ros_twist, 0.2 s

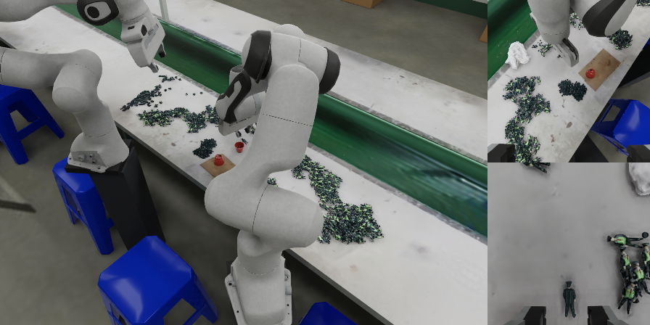R 409 51 50, 1 -1 -100, 96 -26 1, 29. L 212 237 376, 17 -20 -97, -80 -60 -1, 78. Camera -339 -629 941, 51 46 -73, 67 -74 -1

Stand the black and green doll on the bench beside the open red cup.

right_twist: {linear: {x: 0.003, y: 0.000, z: -0.027}, angular: {x: 0.00, y: -0.01, z: 0.06}}
right_gripper: {position: 0.029}
left_twist: {linear: {x: 0.000, y: 0.000, z: 0.000}, angular: {x: 0.00, y: 0.00, z: 0.00}}
left_gripper: {position: 0.078}
